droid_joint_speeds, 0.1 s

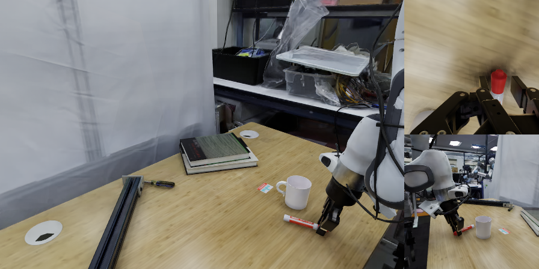R joints -18 28 14 -161 7 201 -26, 385 -18 17, 20 4 -98, -20 98 0, 34. Camera 285 643 573, 56 -71 -42, -79 -62 -1

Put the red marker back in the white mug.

[0.00, 0.00, 0.00, 0.00, 0.00, 0.00, 0.00, 0.46]
